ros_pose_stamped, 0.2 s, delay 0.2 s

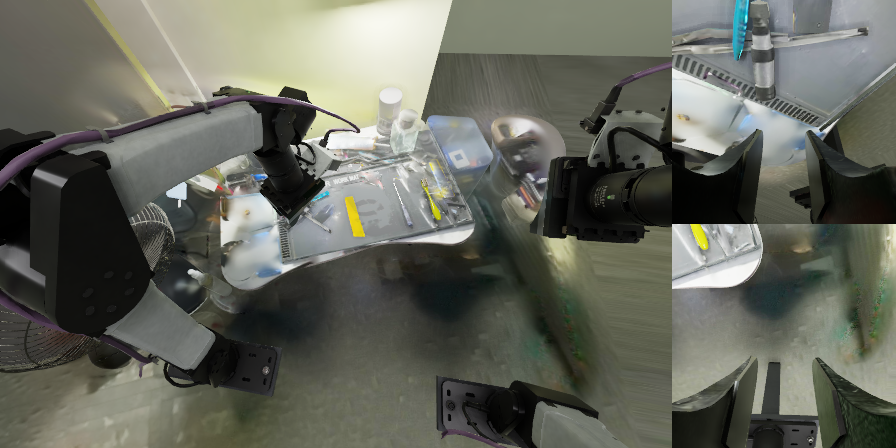R 268 -269 183, 48 1 -88, 4 -100 1, 45. L 295 177 72, 3 -5 -100, -61 -79 2, 35. Camera 54 -2 564, 42 13 -90, 15 -99 -8
right_pose: {position: {x: 0.2682, y: -0.2688, z: 0.1829}, orientation: {x: -0.968, y: -0.019, z: -0.249, w: 0.000}}
right_gripper: {position: 0.0448}
left_pose: {position: {x: 0.2951, y: 0.1765, z: 0.0716}, orientation: {x: 0.946, y: -0.322, z: 0.023, w: 0.018}}
left_gripper: {position: 0.0349}

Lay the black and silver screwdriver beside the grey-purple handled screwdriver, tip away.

right_pose: {position: {x: 0.2682, y: -0.2688, z: 0.1829}, orientation: {x: -0.969, y: -0.018, z: -0.248, w: 0.000}}
left_pose: {position: {x: 0.2977, y: 0.1814, z: 0.0696}, orientation: {x: 0.945, y: -0.325, z: 0.033, w: 0.014}}
left_gripper: {position: 0.0342}
